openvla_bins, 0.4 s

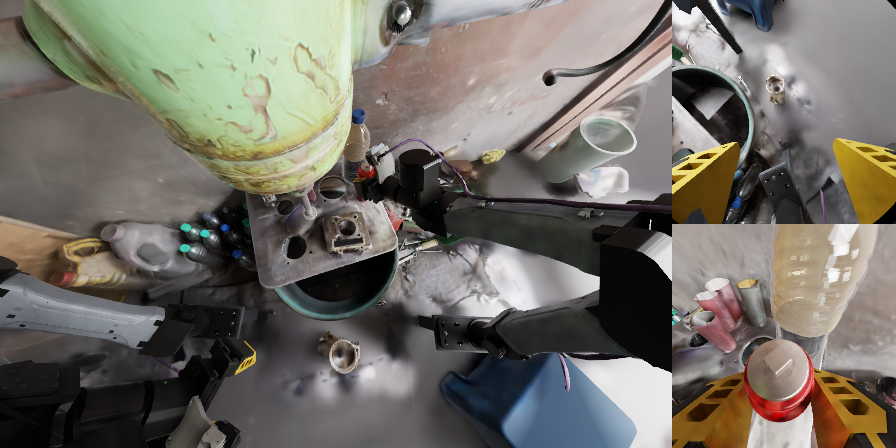R 82 -135 547, -56 -45 69, 76 -61 22, 46. L -174 281 321, 43 50 75, -43 85 -31, 93. Camera 569, -3 -37 -93

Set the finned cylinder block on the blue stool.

128 127 127 129 128 128 219 128 129 128 128 127 129 255
